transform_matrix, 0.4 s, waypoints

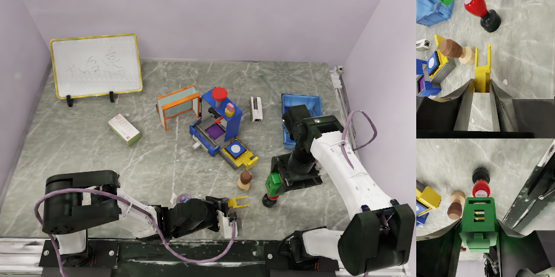R 172 -237 138, -3 -4 -100, -97 -23 4, 46. L 134 -99 52, 40 -84 -36, -81 -14 -57, 24. Camera -175 -14 938, 52 -3 -86, 1 -100 4
right matrix: 0.231 -0.972 -0.033 0.172 -0.972 -0.230 -0.042 -0.237 0.033 0.042 -0.999 0.138; gripper: 0.046
left matrix: -0.428 -0.813 0.395 0.134 -0.520 -0.136 -0.843 -0.099 0.739 -0.567 -0.365 0.052; gripper: 0.024

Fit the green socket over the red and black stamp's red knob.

right matrix: 0.206 -0.978 -0.019 0.170 -0.978 -0.205 -0.034 -0.239 0.029 0.026 -0.999 0.124; gripper: 0.033
left matrix: -0.424 -0.814 0.398 0.134 -0.515 -0.144 -0.845 -0.099 0.745 -0.563 -0.358 0.054; gripper: 0.008
